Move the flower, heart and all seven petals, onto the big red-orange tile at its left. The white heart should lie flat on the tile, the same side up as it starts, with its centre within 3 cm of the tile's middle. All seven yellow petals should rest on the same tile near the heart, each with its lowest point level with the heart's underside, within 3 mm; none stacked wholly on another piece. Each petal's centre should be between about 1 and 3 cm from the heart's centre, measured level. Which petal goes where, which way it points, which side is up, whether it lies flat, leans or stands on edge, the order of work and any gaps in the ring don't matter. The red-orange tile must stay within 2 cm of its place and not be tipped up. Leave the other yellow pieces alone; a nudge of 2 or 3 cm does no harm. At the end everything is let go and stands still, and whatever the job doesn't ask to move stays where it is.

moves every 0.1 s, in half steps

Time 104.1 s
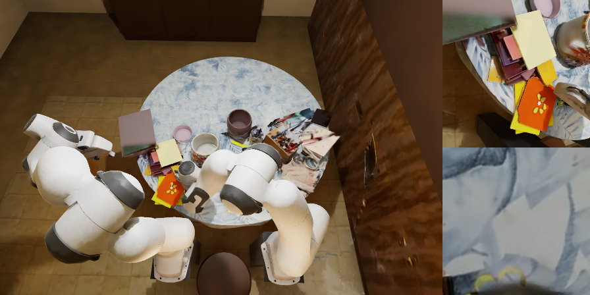C563 R467804341500600499582500442029e523662305 L381731355547588498588453495079e433637276

R496500509501494498500
R496500509501494498500
R497502508501494498500
R498504506
R502504504
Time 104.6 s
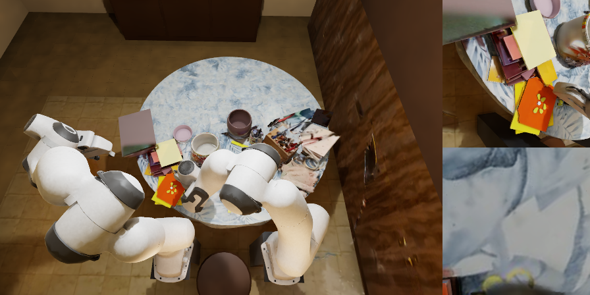C563 R466804342500600500583500444029e523662306 L381731355547588498588453495079e433637276

R502504501
R501504498
hold
R501502496
hold
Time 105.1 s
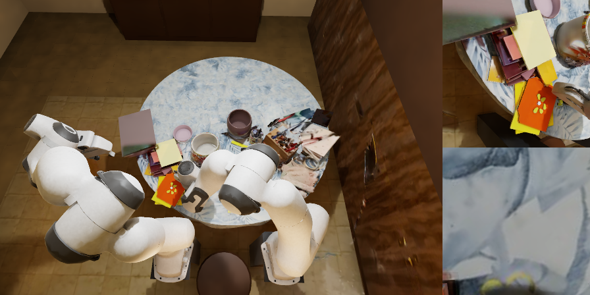C563 R466805342500600500583500445029e522663306 L381731355547588498588453495079e433637276

R501500496
R498500496
R499500494
R499500494
hold
hold
hold
hold
R500496497
R500494497
R500494497
R500496497
R500496497
R500498497
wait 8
R500498497500502500485
R500498497500502500485
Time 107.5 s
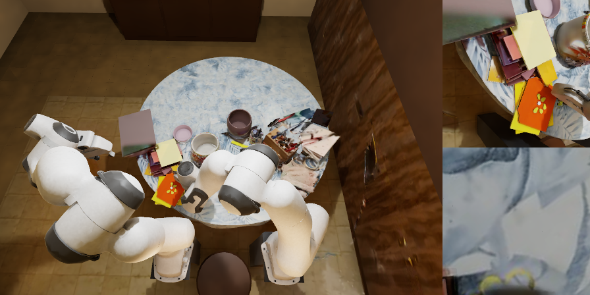C563 R466805341500600500584500445019e522663305 L381731355547588498588453495079e433637276

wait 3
R503498500500502500506
R501498498
hold
hold
R504486498
R506476495
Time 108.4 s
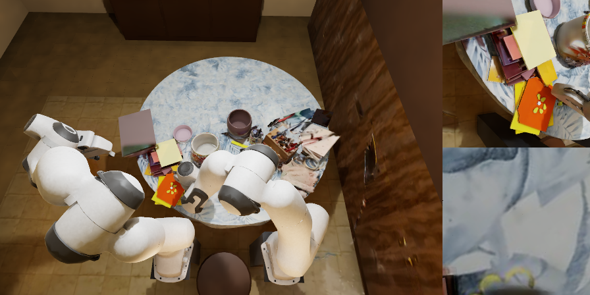C563 R466805341500600500583500445019e522662305 L381731355547588498588453495079e433637276

R506462495
R509450494
R501440496
R494436495
R453444503
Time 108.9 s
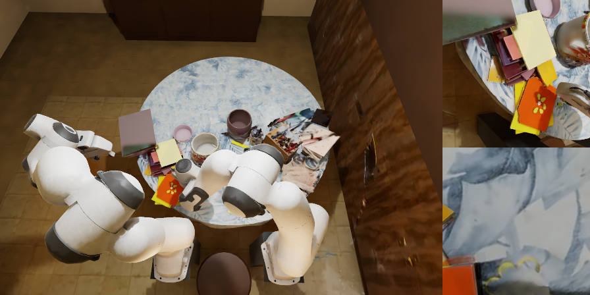C563 R464798342500600501583500445019e524660303 L381731355547588498588453495079e433637276

R413452511
R373470522
R347486531
R360516530
R383544529
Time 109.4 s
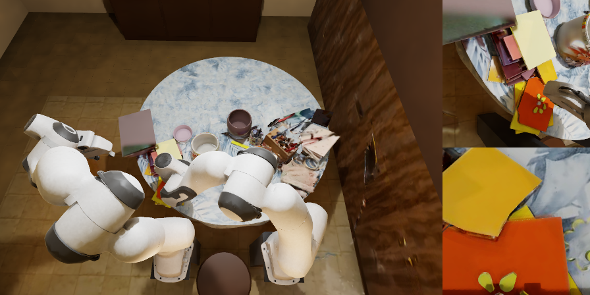C563 R443790345500600501584501445019e520662302 L381731355547588498588453495079e433637276

R425564522
R458570517
R479554512
R487532508
R490514507
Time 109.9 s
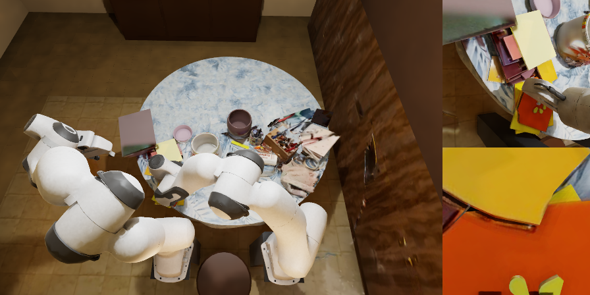C563 R437799347501600500584499445019e514671305 L381731355547588498588453495079e433637276

R490504507
R491502506
R494504505
R495508504
R498512503
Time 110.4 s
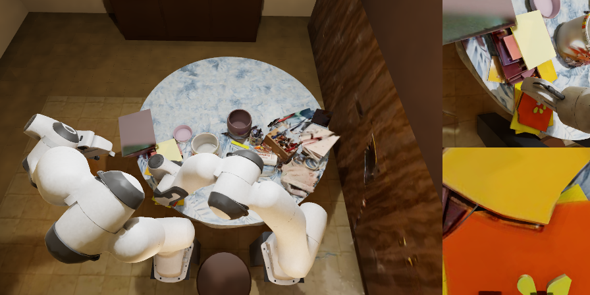C563 R436799348501600501583500445019e513671305 L381731355547588498588453495079e433637276

R499512502
R499510502
R497506500
hold
hold
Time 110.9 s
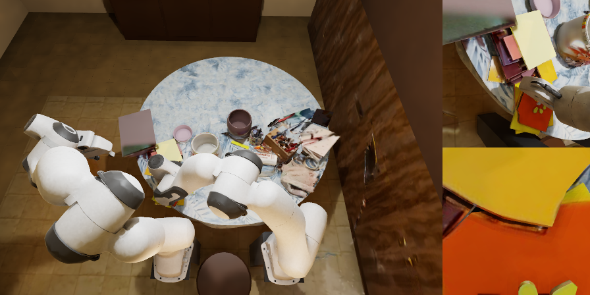C563 R436801348501600500583499445019e513673305 L381731355547588498588453495079e433637276

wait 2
R498500499499500502514
R498500499499500502509
R500500500499500502505
hold
R500500500499498502505
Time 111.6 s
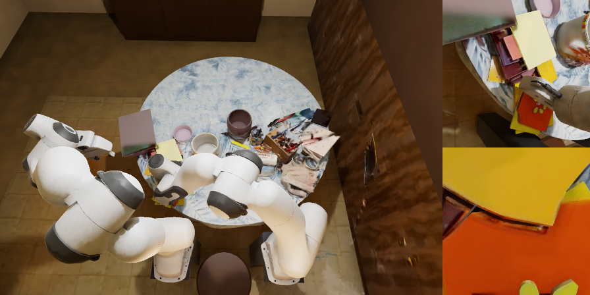C563 R436801348501600500583499444026e513673306 L381731355547588498588453495079e433637276

hold
hold
hold
R501490498
R504480498
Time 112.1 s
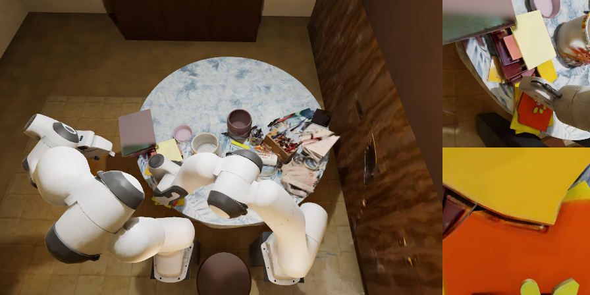C563 R436800348500600500583499444026e513672306 L381731355547588498588453495079e433637276

R514472495500486500500
R521464491500474500500
R541460485501450498500
R558458478501430498500
R580460471502408497500
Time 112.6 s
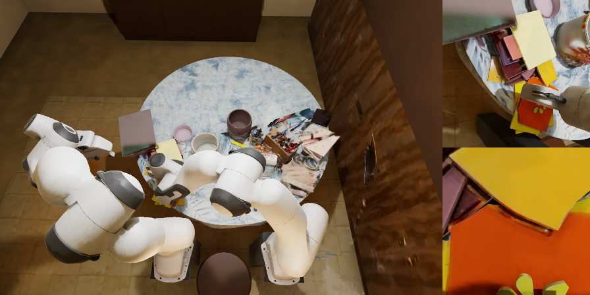C563 R437798347500600499594500467026e516670307 L381731355547588498588453495079e433637276

R592462468503392500500
R603466463503380500500
R608470460503372500500
R609474458504370498500
R608478457504372498500
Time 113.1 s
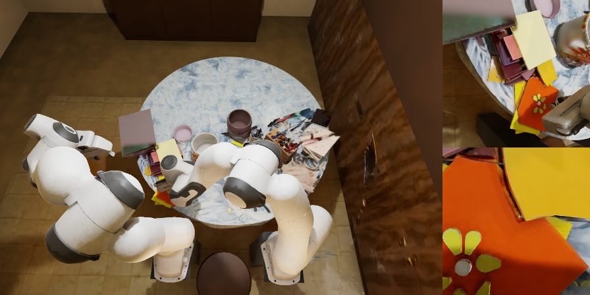C563 R451795342499600498591501542026e526662310 L381731355547588498588453495079e433637276

R598484460504384498500
R591488462504394498500
R577492469504414498500
R566494474503432500500
R548492481503456500500
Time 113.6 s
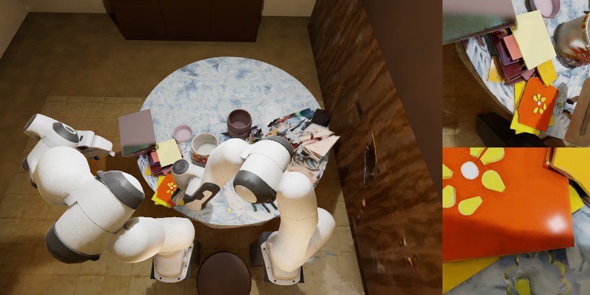C563 R462796338500600498554502584026e533658312 L381731355547588498588453495079e433637276

R537490487504474498500
R526488491506486499500
R521486491506492499500
R520486492504494498500
R523488492504494498500
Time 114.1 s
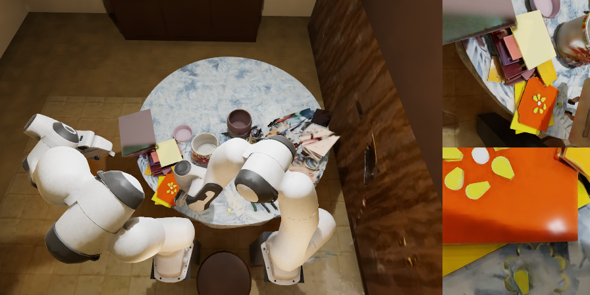C563 R464796337499600498548502588026e534658312 L381731355547588498588453495079e433637276

R519488494
R515492496
R508494499
hold
hold
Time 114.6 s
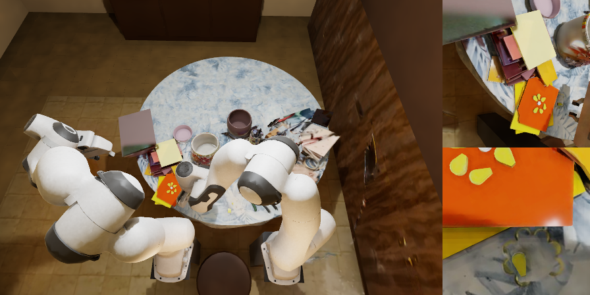C563 R466794336500600500546500589026e535655310 L381731355547588498588453495079e433637276

R498504503
R498504503
R496504502
R496504502
R497504500
R497504500
R497504500
R497504500
R497504500
R497504500
R497504500
R497504500
R496504502
R496502502
R496502502
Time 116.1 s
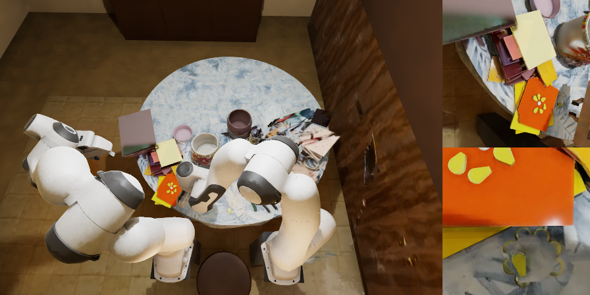C563 R466794336500600500546500589026e535656310 L381731355547588498588453495079e433637276

R496500502
hold
hold
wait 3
R496512502
R491524506
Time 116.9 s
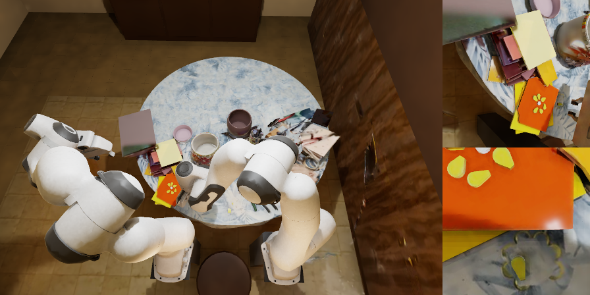C563 R466795336500600500546500589026e535657311 L381731355547588498588453495079e433637276

R487538508501498498500
R484550508500496500500
R484548506
R486544505
R490530503
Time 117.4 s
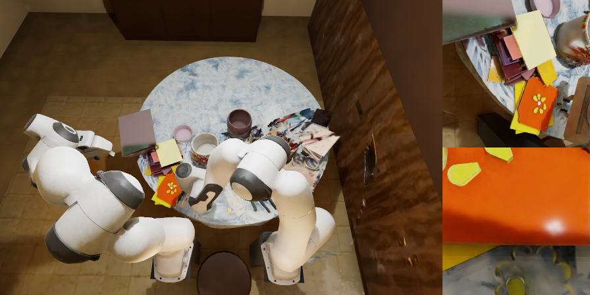C563 R464802337500600500544500590026e531661314 L381731355547588498588453495079e433637276

R492518501
R493508500
R493504500
R494502501
R496502499
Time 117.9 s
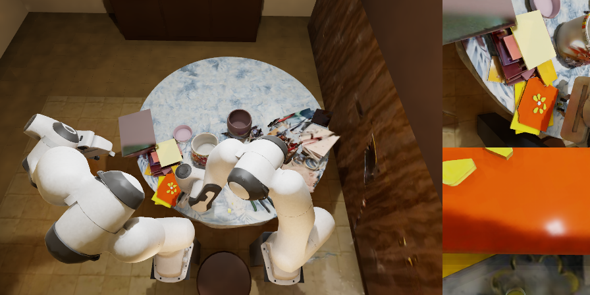C563 R464804338500600499544500590026e529663315 L381731355547588498588453495079e433637276

hold
hold
R497502500
hold
R498502499
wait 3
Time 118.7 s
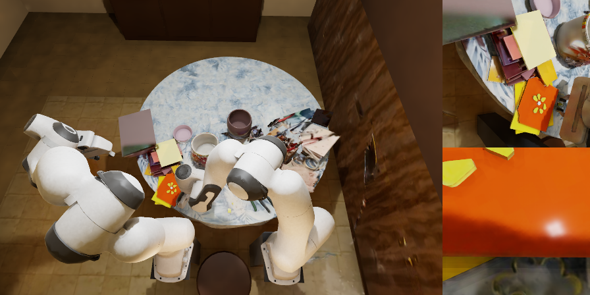C563 R464805338500600500544500590026e529664315 L381731355547588498588453495079e433637276

hold
hold
R500500500500500500483
R500500500500500500483
R500500500500500500494
hold
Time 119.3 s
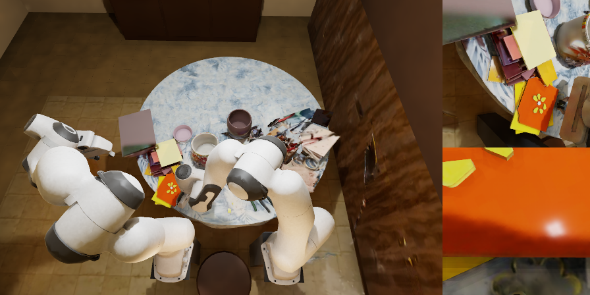C563 R464805338500600500544500590010e529663315 L381731355547588498588453495079e433637276

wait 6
R504490498
R505478496
R505464496
R505450496
R498438496
R492430497
R456436503
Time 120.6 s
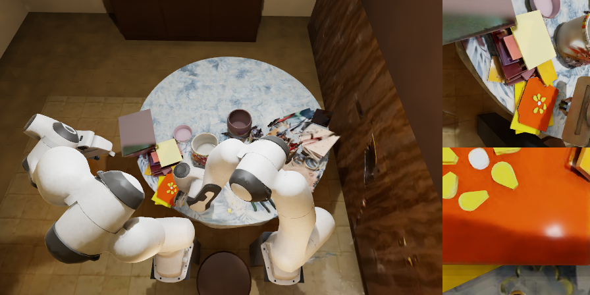C563 R460799338498600501544500590010e530662313 L381731355547588498588453495079e433637276

R419444510
R380460520496498495500
R355476524496498495500
R366506519494500495500
R386532514492500497500
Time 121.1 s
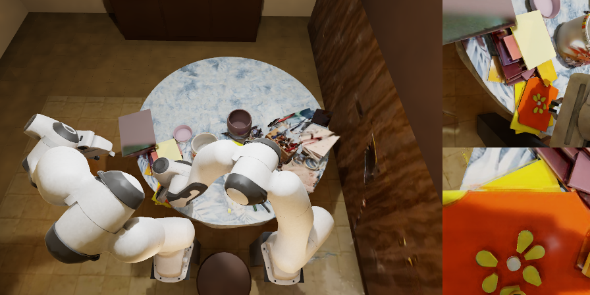C563 R440792342499600503543498590010e525665312 L381731355547588498588453495079e433637276

R430550509491502496500
R463558508492502497500
R485542507494502495500
R494520505495502496500
R495502504
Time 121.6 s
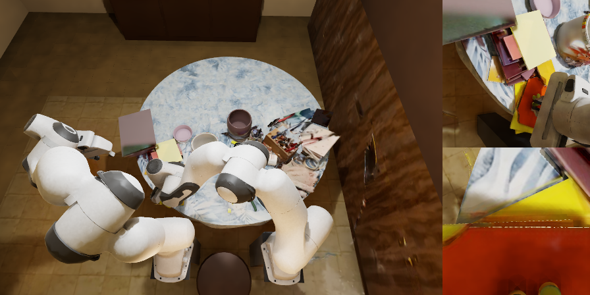C563 R434800343499600501544500590010e519674316 L381731355547588498588453495079e433637276

R495492504
R496490502
R497492500
R500496497
R501500496
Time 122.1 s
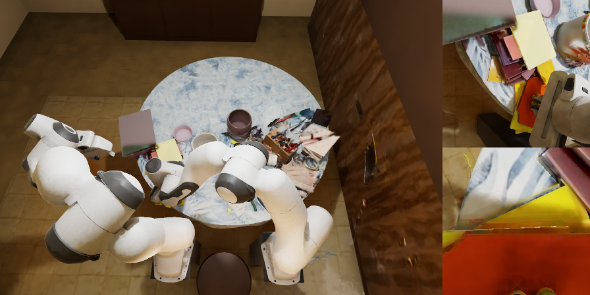C563 R433800343500600501545499590010e519674316 L381731355547588498588453495079e433637276

R501504496
R502506497
R501506498
R501504498
hold
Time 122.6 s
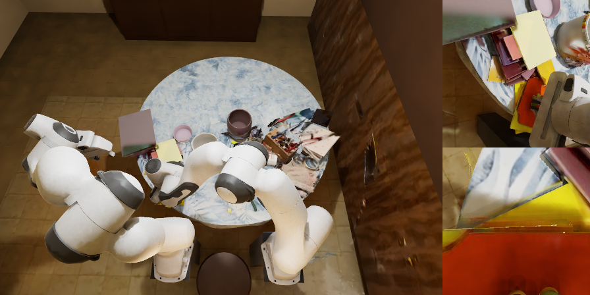C563 R433800343500600501545500590010e519674316 L381731355547588498588453495079e433637276

hold
R500502500498500499509
R500502500498498499509
R500502500498498499507
hold
hold
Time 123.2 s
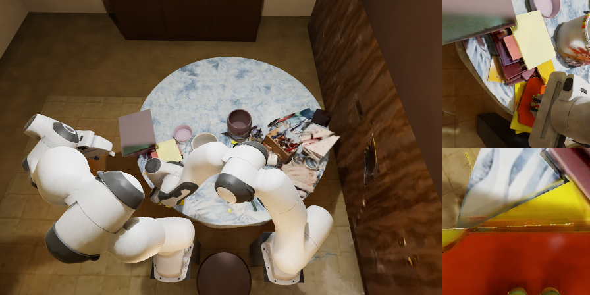C563 R433801343501600500545500589019e519674316 L381731355547588498588453495079e433637276

hold
R503490500
R504480498
R510438497
R514398495
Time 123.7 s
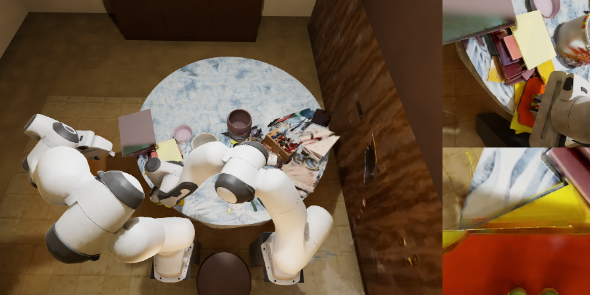C563 R433799343501600499544500590019e519673315 L381731355547588498588453495079e433637276

R523374492
R534366490
R549384486
R560406482
R560436482
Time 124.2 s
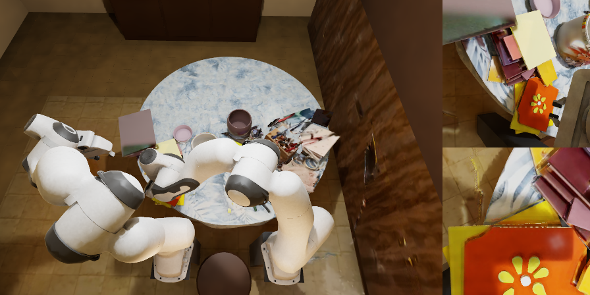C563 R433779343500600499544501590019e526663311 L381731355547588498588453495079e433637276

R556456481
R546474484
R538484485
R531488488
R527490490
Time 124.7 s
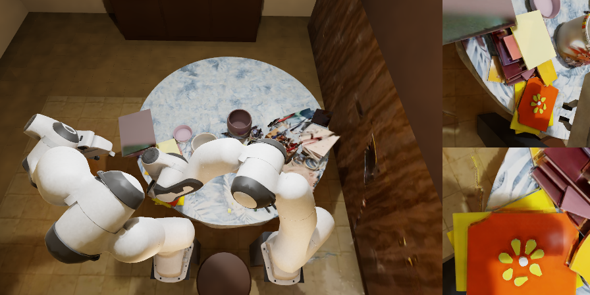C563 R437776341501600499544501590019e529659309 L381731355547588498588453495079e433637276

R525490493
R518492496
R510496497
hold
R496502499
